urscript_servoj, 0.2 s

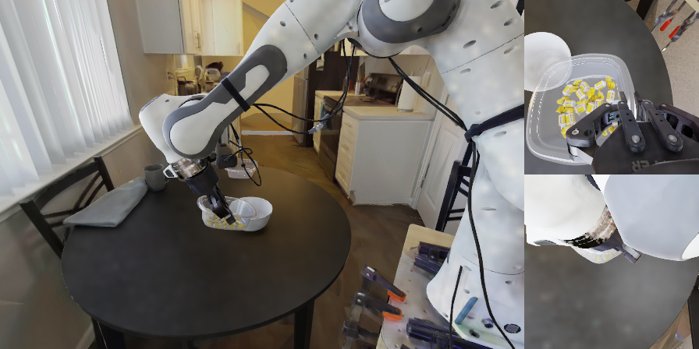R joints 5 34 16 -97 -20 104 -18, 545 131 183, -32 -32 -89, -74 67 3, 18. Camera 141 576 578, 51 -76 -41, -83 -56 1
servoj([0.0787, 0.5921, 0.2864, -1.6883, -0.3496, 1.8127, -0.3133])
rq_move(204)

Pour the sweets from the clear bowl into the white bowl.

servoj([-0.1188, 0.5749, 0.3157, -1.6335, -0.1303, 1.8275, -0.5587])
rq_move(254)
